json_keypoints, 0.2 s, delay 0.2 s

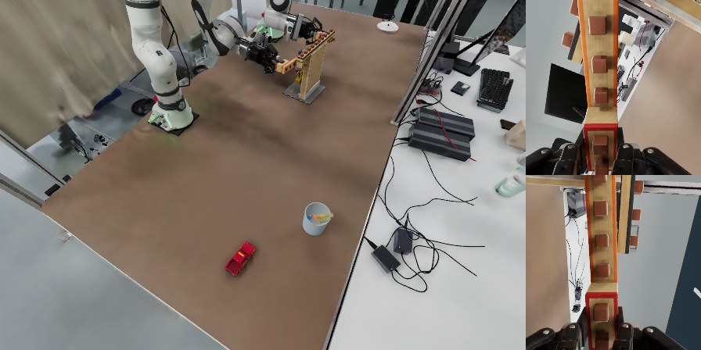R 411 -200 254, 98 -21 -2, 3 8 100, 32. L 466 234 216, 97 18 -17, -8 -41 -91, 32. Camera 850 -1135 850, -29 50 -82, 87 49 -1
{"right": {"points": [294.0, -174.0, 256.2, 410.3, -201.5, 228.4, 412.1, -197.5, 280.1]}, "left": {"points": [349.9, 212.0, 236.5, 464.1, 223.5, 192.9, 468.2, 244.8, 240.1]}}

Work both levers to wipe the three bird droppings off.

{"right": {"points": [294.0, -174.4, 256.3, 411.0, -200.3, 244.1, 411.7, -198.8, 264.4]}, "left": {"points": [351.8, 212.1, 235.8, 467.2, 230.8, 207.2, 468.7, 239.2, 225.7]}}
